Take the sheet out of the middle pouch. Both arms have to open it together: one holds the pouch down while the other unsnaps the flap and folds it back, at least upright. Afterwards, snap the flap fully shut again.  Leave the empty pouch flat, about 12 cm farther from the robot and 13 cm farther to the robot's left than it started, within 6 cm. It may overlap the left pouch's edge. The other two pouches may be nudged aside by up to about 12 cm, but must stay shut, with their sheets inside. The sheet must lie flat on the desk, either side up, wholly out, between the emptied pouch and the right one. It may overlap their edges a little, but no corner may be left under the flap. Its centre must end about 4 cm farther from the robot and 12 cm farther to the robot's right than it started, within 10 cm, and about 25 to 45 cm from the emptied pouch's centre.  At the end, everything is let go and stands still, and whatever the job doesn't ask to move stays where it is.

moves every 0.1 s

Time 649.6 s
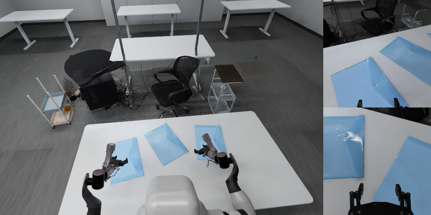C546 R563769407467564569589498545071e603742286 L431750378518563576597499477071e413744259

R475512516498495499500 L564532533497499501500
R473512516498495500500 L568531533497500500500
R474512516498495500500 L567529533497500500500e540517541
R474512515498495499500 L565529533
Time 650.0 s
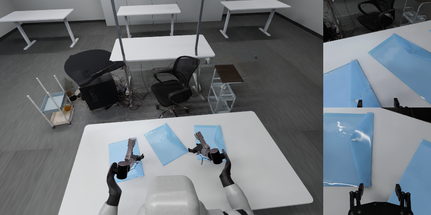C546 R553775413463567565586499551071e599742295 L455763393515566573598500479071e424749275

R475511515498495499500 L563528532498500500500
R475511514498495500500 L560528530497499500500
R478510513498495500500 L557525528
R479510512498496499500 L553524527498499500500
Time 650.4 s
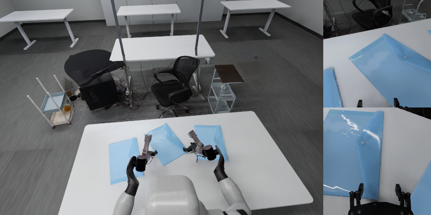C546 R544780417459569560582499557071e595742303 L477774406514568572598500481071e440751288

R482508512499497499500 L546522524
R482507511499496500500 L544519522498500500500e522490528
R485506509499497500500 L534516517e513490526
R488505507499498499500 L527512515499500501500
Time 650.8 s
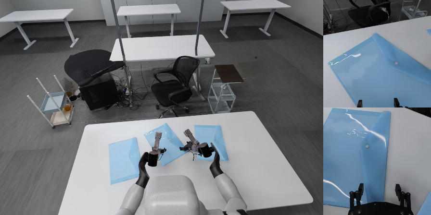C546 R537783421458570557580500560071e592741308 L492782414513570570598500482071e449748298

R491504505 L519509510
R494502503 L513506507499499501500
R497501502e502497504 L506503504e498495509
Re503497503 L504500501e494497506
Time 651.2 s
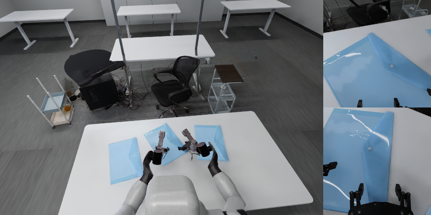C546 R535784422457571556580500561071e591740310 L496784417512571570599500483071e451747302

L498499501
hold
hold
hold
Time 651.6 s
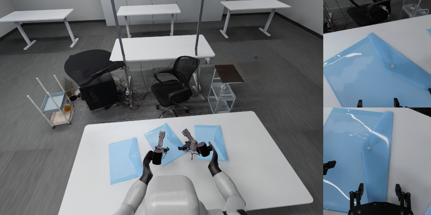C546 R535784422457571557580499561071e591740311 L496784417512571570599500483071e450746302

hold
R499501499500499500500 L499501499
R498503497 L498504498
R499505498 L498506498
R499507497 L499507498500501499500e487498503
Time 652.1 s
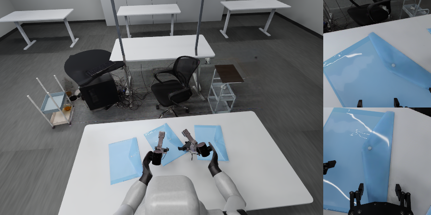C546 R535784422457570557579499561071e592740310 L496785416512571570599500483071e449746302

R499508497 L499508498e485497504
R498509497 L495508500
R498508497 L499507499
R499509498 L500508499
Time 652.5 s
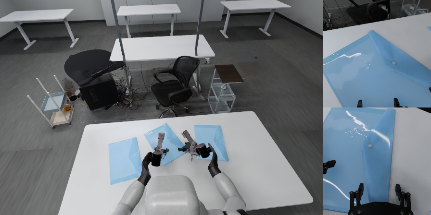C546 R535787421457570557579499561071e591741310 L495787416513570570598500482071e446746303

R499510499 L500509499
R499510498 L499510499e493497504
R499509498 L499510499e492497504
R500511497 L498511498
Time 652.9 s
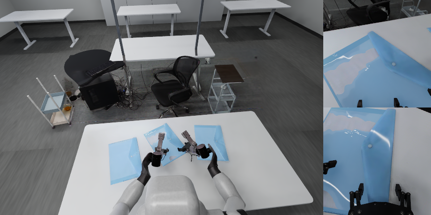C546 R535788422456569557579499561071e591741310 L496788417513569571598500483071e444745304

R500512496 L498512496
R501513495 L498513495
R501512495 L498512495
R501511495 L498511495
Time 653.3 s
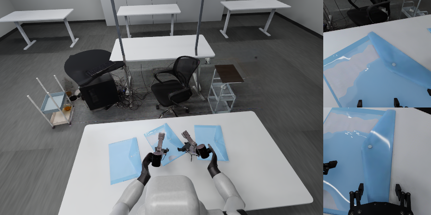C546 R534788422456569558579499561071e591741310 L496788418513568572598500483071e444745304

R501510494497500499500 L498511495
R501509494497500499500 L498511494
R502509494497500499467 L498510494
R501509494497500499467 L498510495
R504510496498501498477 L498510495
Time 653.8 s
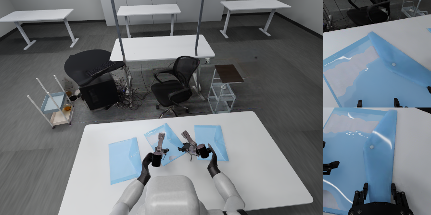C546 R533788422455569557578500562052e591741310 L496788418513569572598500483071e444745304

R504510496498501498487 L498510495
R504510496498501498487 L498510494
R505510496498501498487 L498510495
R505510496 L498510495
R504509496 L498510495
R504509496 L498510495
R504509496 L498510495
R504509496 L498510495
R504509496 L498510495
R504509496 L498510495
R504509496 L498510495
R504509496 L498509495
R504509496 L498509495
R504509496 L498509495
R505509496 L498509495
R505508496496501502490 L498509495
R505507496495501505490 L498509495
R505505497492501510490 L498509495
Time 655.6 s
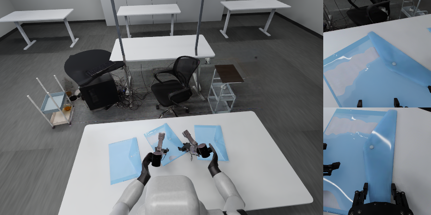C546 R534787422451568555578507562052e591740311 L496788418513569572598500482071e444745304

R506503497490501514490 L498509495
R506502498489501516490 L498509495
R506501498489501516490 L498509495
R506502498491500512490 L498509495
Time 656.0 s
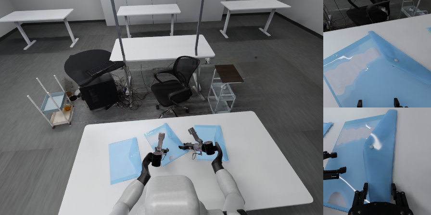C546 R534786422437562546574532559052e591738314 L496788417513569571598500482071e444745304

R505503498493500508490 L498509495
R504504499496501503514 L498508495
R504505498498501500511 L498508495
R503505499499501500508 L498509495
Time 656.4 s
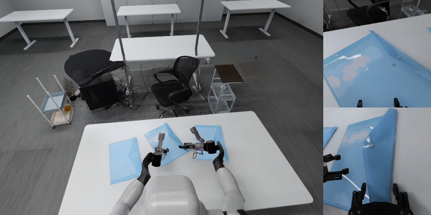C546 R535785422433560543572539557060e591737315 L496788417513569571598500482071e444745304

R503506498 L498509496
R502506498 L498509496
R502506497 L498509496
R502503504499500499508 L498509496
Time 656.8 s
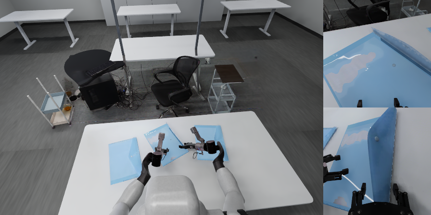C546 R535785423433560543572539557061e590737316 L496788417513569571598500482071e444745304

R501500511499500499508 L498509496
R501496518 L498509496
R500493522 L498509496
R501491521500502499487 L498509496
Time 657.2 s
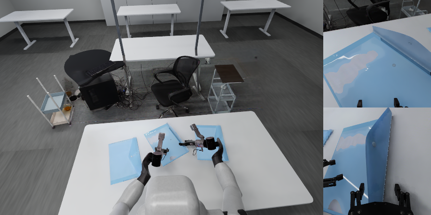C546 R536784429435562543573539556066e588734322 L496788417513569571598500482071e444745304

R502489520500504500487 L498509496
R504491517500506499474 L498509496
R507491517500508499482 L498509496
R504492512500507500480 L498509496
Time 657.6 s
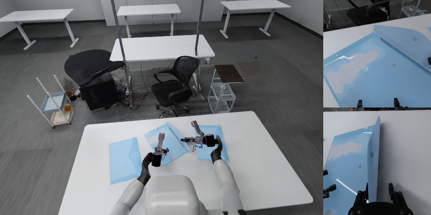C546 R539782436440564549579537548039e586732325 L496788417513569571598500482071e444745304

R502492509501505500489 L498509496
R499495505501502500493 L498508496
R498497501 L498508496
R498498500 L498508496
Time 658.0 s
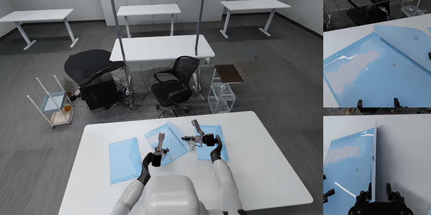C546 R539781437442564551581537546030e585732325 L496788417513569571598500482071e444745304

R498498501 L498508496
R498498501 L498508496
R498498501 L498508496
R498497501 L498508496
R498498501 L498508496
L498508496
L498508496
L498508496
L498508496
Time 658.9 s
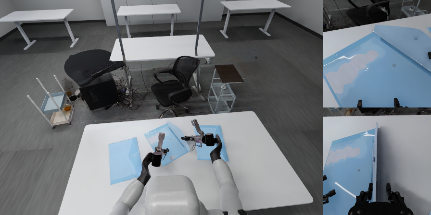C546 R539780438442564551581537546030e584732325 L496788417513569571598500482071e444745304

R500500500500500500470 L498508496
R500500500500500500470 L498508496
R500500500500500500482 L498508496
R503501500 L498508496
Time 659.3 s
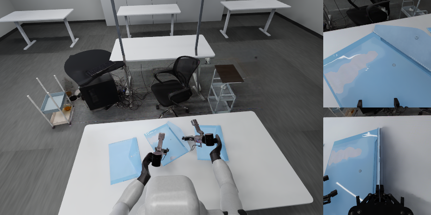C546 R538780437441563550580538547001e584732325 L496788417513569571598500482071e444745304

R504502500 L498508495
R504502500 L498508495
R504501500499502502500 L496504495498500499500
R503500500499503505500 L495501494497500497500
R502499499497506509500 L491493493497499493500
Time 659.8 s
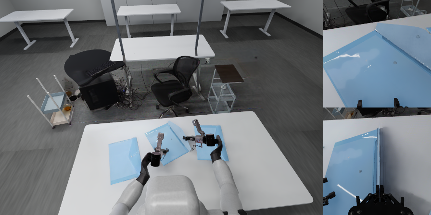C546 R540780438441561552580541543001e584733325 L495787416515570570598496482071e443745303

R499498498495507512500 L489486493498498490500
R496496496495507514500 L487482496499498487500
R496496497495507514500 L486483497498498486500
R495496496495507515500 L475486500498497483500
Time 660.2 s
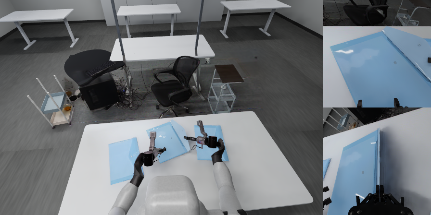C546 R541779437437555554576557530001e582736322 L491781414528567569596477484071e437747298

R494494495495507516500 L467487504498497479500e473500488
R494494492495507518500 L450490508497496475500e468497487
R493492492496507520500 L441489510496495471500
R492492490496508521500 L435492511495494469492
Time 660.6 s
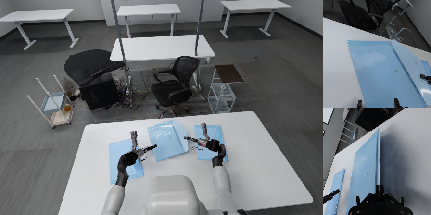C546 R540776435431543558562576517001e579740318 L474775416550553568579440489070e427746293

R491491488496509522500 L437494512495494468492
R490491487496509523500 L450496509495494470491
R489492486497509524500 L463496507496495473495
R489492486498508523500e485515476 L481496504497496475494
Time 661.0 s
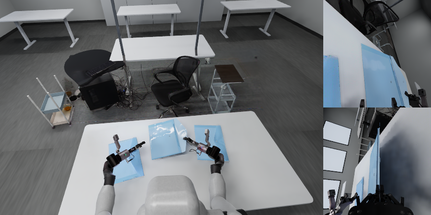C546 R537773430429525565537593505001e571746310 L457772418564531570548412495060e421744293

R489492486499508522500e487513475 L490496503496496477500
R490494487500507519500 L498497501496497478495
R488494487500507519500 L499496501497497478500
R490493489500506516500 L499497501497497480495
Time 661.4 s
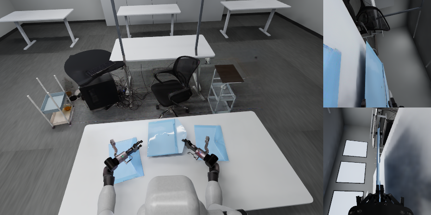C546 R534771426432509572513599500001e565750302 L456770418568513572518402500055e424744295

R491493491501505514500e496506483 L499498501498497482500
R494494494501503510500e506504487 L499498501499498487500
R494500493500501505500 L499499500498499491500
R496497497501500503500 L499498501499499496500
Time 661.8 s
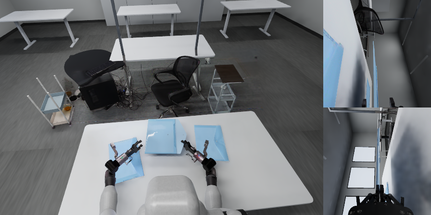C546 R533771423434502575502600499001e565752297 L456769418568502573502400502052e426744296

R497495499
R498495500 Le496499500
R498495500 Le496499500
R498495500 L500502499
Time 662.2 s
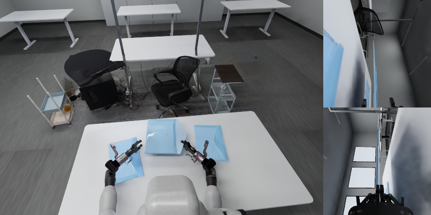C546 R532770423434501575501600499001e565752297 L455769418568502573501400502052e425744296

R498495500
R498496500
R499497500
R499498500
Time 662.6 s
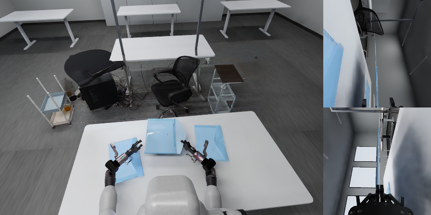C546 R532770423434500575500600500001e565752297 L456769418568502574501400502052e425744296

hold
hold
hold
L505500501500500499491
L511500502501500499491
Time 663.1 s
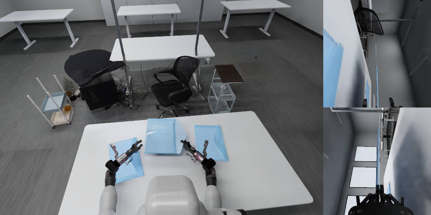C546 R532770423434500575500600500001e565752297 L456769419568502574501400501047e426744296

L521501504501500499480
Re512500497 L526501505501501500484
Re514500497 L524501504501501500483
R501506498 L518500504501500499491
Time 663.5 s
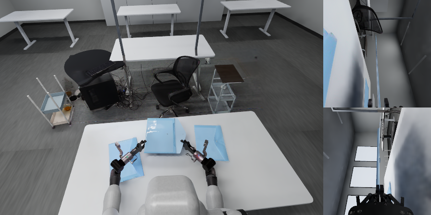C546 R532769423434500575500600500001e567752297 L465769421568500574500400500026e429745297

R501502499 L510500502500500499473
L504500501500500500476
L500499500500500500487
L500499500
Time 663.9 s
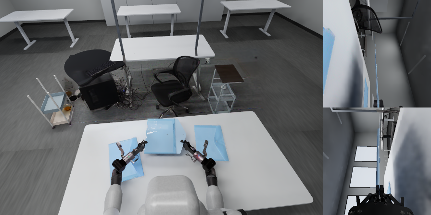C546 R532769423434500575500600500001e568752297 L466769421568500574500400500005e430745298

hold
hold
R500500500500500500514
R500500500500500500514
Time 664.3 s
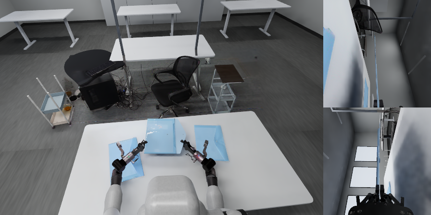C546 R532769423434500575500600500007e568752297 L466769421568500574500400500005e430745298

R500500500500500500511
hold
hold
hold
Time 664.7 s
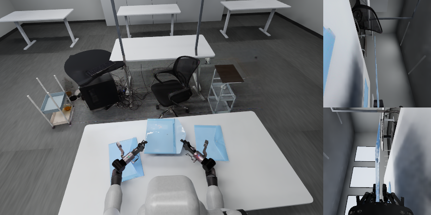C546 R532769423434500575500600500013e568752296 L466769421568500574500400500005e431745298

hold
R504500498500500498513
R509499496500500496513 L500499501500500501496
R516499492501498492532e521500492 L500497501500500503496
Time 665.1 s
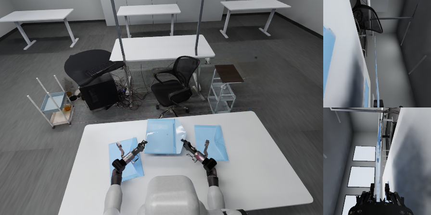C546 R534769422434502575504600501028e570752295 L467769421568501573501400500005e430745297

R522498490502498489526e527499490 L500494500501500503496
R523500491501497485531 L499493500501500504496
R520500492501496484518 L499494500500500505496
R517499498502496481513 L499492501501500505496
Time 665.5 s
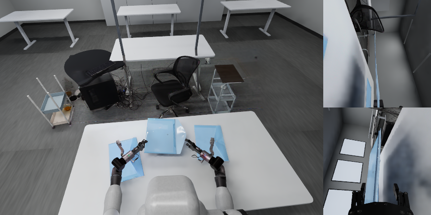C546 R543769419432514572524597504063e580750294 L467767421568505573507400500005e430746296

R515501503503495477505 L499492501501500505496e493499496
R512500510504493472500 L499491501500500507496e492499496
R513499515504493468500 L501491499500500508496
R511498519505492465500 L503488499501500509496
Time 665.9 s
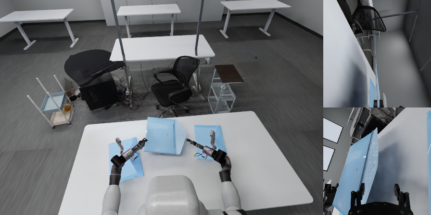C546 R548771423437538568561578513066e590746300 L467763421567512573517401500005e428746295

R510498520505492464500 L503487500501500510496
R507498521504492467500 L504484501502500511496
R503498520504493470500 L505483500502500512496
R500501522504494473500 L506485500501500512496
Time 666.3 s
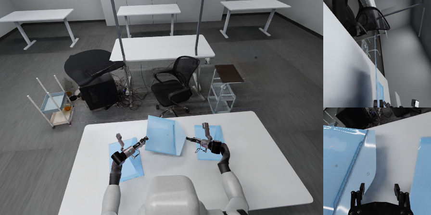C546 R551772431453559565587541526066e595739310 L469758421564522573532405500005e428746294

R496502523503494476500 L507485500501500511496
R494503524503495478500 L508486500501500510496
R492504525503495478500 L509487500502500509496
R490506520502496483500e492485525 L507491500501500506496
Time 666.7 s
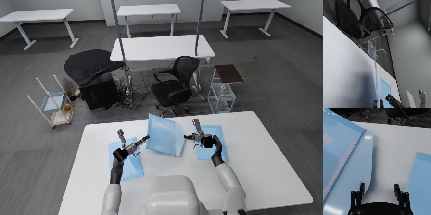C546 R549775440469568566594511533066e592733320 L471754421561530574545411500005e428746295

R492506516501497488500 L505494500501500504496
R497510508501498493500 L503497500
R498512503501499496500 L502499500
R499516500
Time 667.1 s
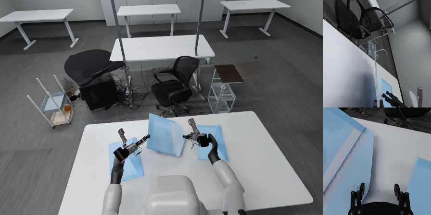C546 R547779443474570567593501536066e590731324 L472753421560531574547412499005e428746295

R499519500
R499516499499499499500
R499512499
R499506500
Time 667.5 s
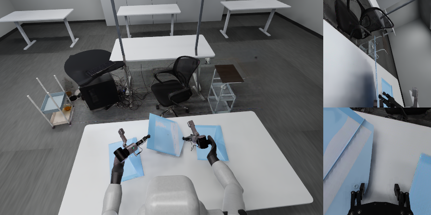C546 R548784443474571566593500536066e589731324 L472753421560531574547412499005e428746295

hold
R498499501
R498499501
R503497500
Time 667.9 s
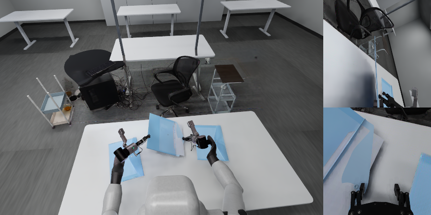C546 R547784443474571566593500537066e590731324 L472753421560531574547412499005e428746295

R509495500
R516491500
R519488500
R518484502
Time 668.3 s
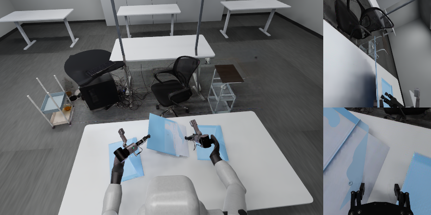C546 R553781443474571566593500537066e593729324 L472753421560531574547412499005e428746295

R517482504
R513482506 L496499501
R511483506 L492498502
R503490503501501500500 L483497504500500502496
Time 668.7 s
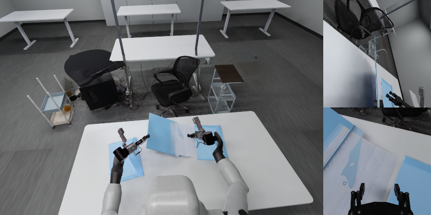C546 R557775444474571566593500537066e595727324 L471752422560532574548412499005e427745295

R497495500 L476495506
R487498496501502501500 L468493508500500503496
R481499494502502501500 L465493509500500503496
R476500492502502501500 L462492510500499503496
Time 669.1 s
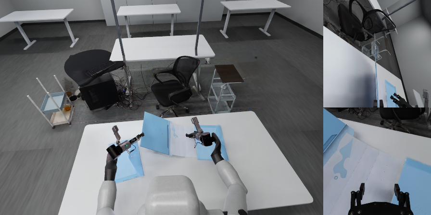C546 R553774443476569569594499534066e593730323 L459750424559534573551414499005e422741298

R474501492502502501500 L461492509500499503496
R472500492503502502500 L461492509501499504496
R472500491503503502500 L462492510501499504496e476481508
R475501492502503502500 L468493508e477481507
